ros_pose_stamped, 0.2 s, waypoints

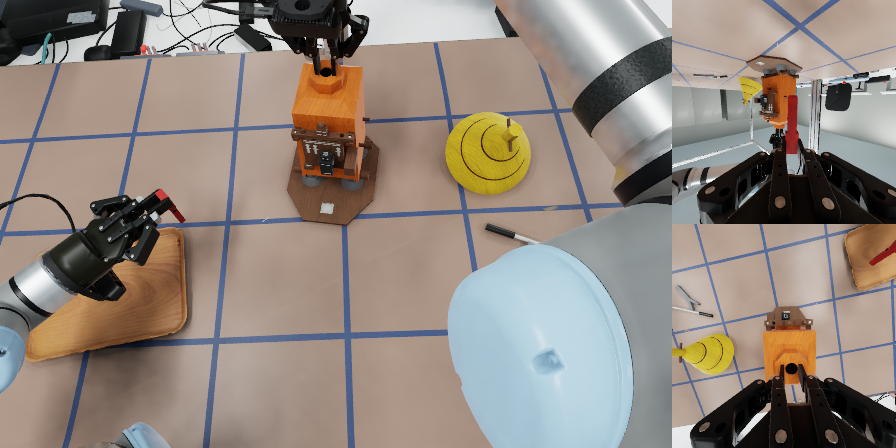R 679 10 291, 1 -1 -100, 18 98 0, 25. L 492 281 214, 66 -75 -1, 75 66 0, 20. Camera 166 -19 798, 42 4 -91, -3 -100 -5
right_pose: {position: {x: 0.6786, y: 0.0104, z: 0.2906}, orientation: {x: 0.092, y: 0.996, z: -0.002, w: 0.004}}
right_gripper: {position: 0.0245}
left_pose: {position: {x: 0.4918, y: 0.2805, z: 0.2143}, orientation: {x: 0.291, y: 0.647, z: -0.288, w: 0.643}}
left_gripper: {position: 0.0195}

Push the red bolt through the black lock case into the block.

right_pose: {position: {x: 0.6779, y: 0.0111, z: 0.2866}, orientation: {x: 0.092, y: 0.996, z: -0.004, w: 0.001}}
right_gripper: {position: 0.0244}
left_pose: {position: {x: 0.5043, y: 0.2847, z: 0.2276}, orientation: {x: 0.218, y: 0.645, z: -0.318, w: 0.660}}
left_gripper: {position: 0.0004}
